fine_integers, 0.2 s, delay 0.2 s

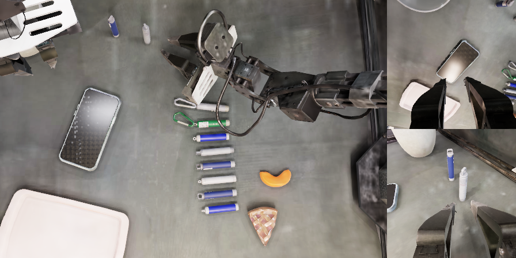R 258 -2 51, 45 82 -36, 87 -49 0, 18. L 167 183 202, 0 2 -100, 37 -93 -2, 25. Camera -3 1 701, 16 -7 -98, 0 -100 7
25798,-238,5082,-18981,-11177,-13039,1825,16722,18276,20181,-30671,-5896,-103,2483

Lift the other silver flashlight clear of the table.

26350,-358,5252,-18961,-11087,-13194,1784,16727,18263,20178,-30674,-5894,-102,2620
